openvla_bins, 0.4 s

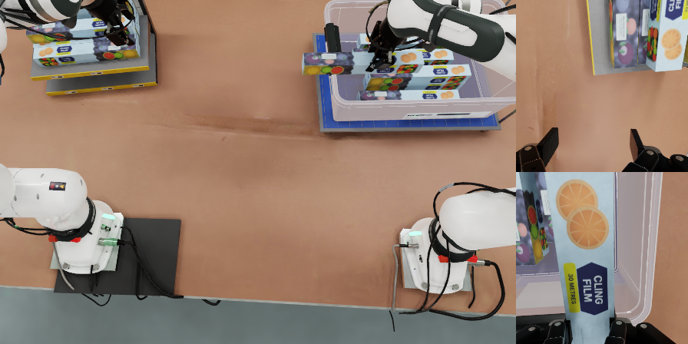R 311 -306 1015, -22 36 91, 1 93 -37, 37. L -360 -402 1036, 26 18 95, -5 -98 20, 80. Camera 1142, 0 -33 -94

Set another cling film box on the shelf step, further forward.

93 128 130 129 127 130 0 165 136 119 123 128 131 228
